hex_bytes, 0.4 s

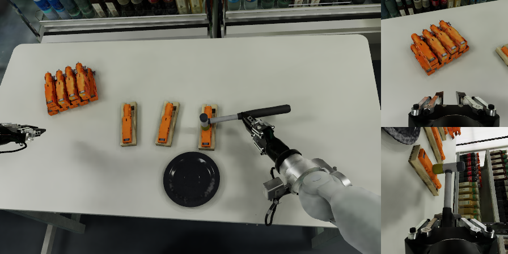R 36 810 408, -50 29 82, -8 -95 29, 21. L -534 780 393, 17 85 50, 95 0 -32, 26. Camera 872, -12 90 43, 99 13 0

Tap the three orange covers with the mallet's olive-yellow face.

7ED9ED73A87D7EE864F36800800800800800800B69
